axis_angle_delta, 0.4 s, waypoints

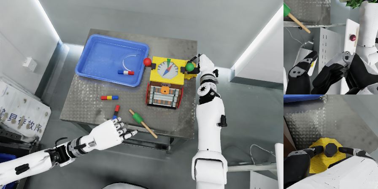R 741 -163 65, 43 62 -66, 89 -43 18, 30, tips -5 110 212, -5 158 204, -15 117 145, -33 120 143, -51 125 142. L 349 16 162, 11 -84 -53, 5 -53 84, 44, tips 86 93 178, 88 166 183, 74 120 126, 90 120 117, 107 125 111. Camera 220 -48 799, 40 9 -91, 21 -98 0

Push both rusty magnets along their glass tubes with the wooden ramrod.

right position: 0.0 0.1 0.2; rotation: -0.45 -0.85 -0.28 0.1; gripper: 3.8; thumb: 0.0 -0.1 0.0
left position: 0.0 0.0 0.0; gripper: 4.7; thumb: 0.0 0.0 0.0; index: 0.0 0.0 0.0
